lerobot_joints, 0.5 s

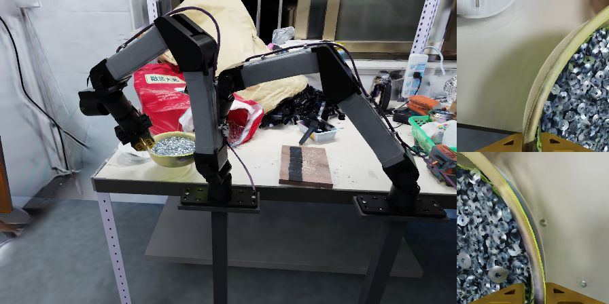R joints 76 132 116 -49 8 74, 158 295 94, 24 36 -90, 5 -93 -36, 6. L joints 75 96 66 -69 25 52, 130 459 98, 36 -24 -90, 35 -86 37, 6. Camera -678 155 521, 88 7 -47, 8 -100 0
{"right_j1.pos": 75.7, "right_j2.pos": 132.5, "right_j3.pos": 115.6, "right_j4.pos": -48.8, "right_j5.pos": 8.2, "right_j6.pos": 73.9, "right_grip.pos": 7, "left_j1.pos": 75.4, "left_j2.pos": 96.3, "left_j3.pos": 66.0, "left_j4.pos": -69.0, "left_j5.pos": 24.5, "left_j6.pos": 52.4, "left_grip.pos": 6}

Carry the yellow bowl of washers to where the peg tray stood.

{"right_j1.pos": 71.5, "right_j2.pos": 114.0, "right_j3.pos": 89.2, "right_j4.pos": -38.0, "right_j5.pos": 6.4, "right_j6.pos": 70.6, "right_grip.pos": 0, "left_j1.pos": 68.0, "left_j2.pos": 78.9, "left_j3.pos": 50.2, "left_j4.pos": -65.9, "left_j5.pos": 24.4, "left_j6.pos": 43.6, "left_grip.pos": 0}
